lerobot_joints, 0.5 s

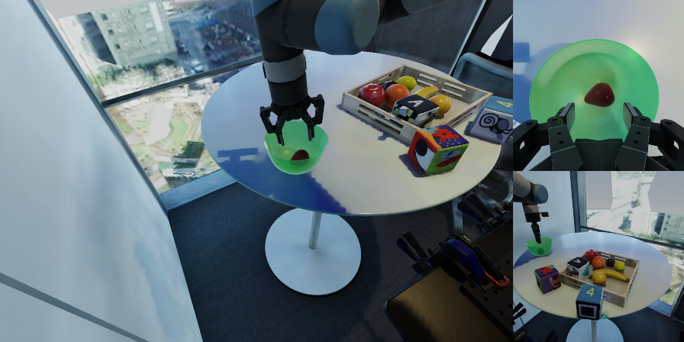R joints -164 -66 93 -111 -95 42, 542 276 96, -7 -12 -99, -42 -90 14, 56. Camera 150 525 463, 66 -24 -72, -42 -90 -9
{"j1.pos": -163.5, "j2.pos": -66.2, "j3.pos": 92.6, "j4.pos": -110.8, "j5.pos": -95.4, "j6.pos": 41.6, "grip.pos": 66}

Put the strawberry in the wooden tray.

{"j1.pos": -163.6, "j2.pos": -64.4, "j3.pos": 95.6, "j4.pos": -115.3, "j5.pos": -95.8, "j6.pos": 39.0, "grip.pos": 66}
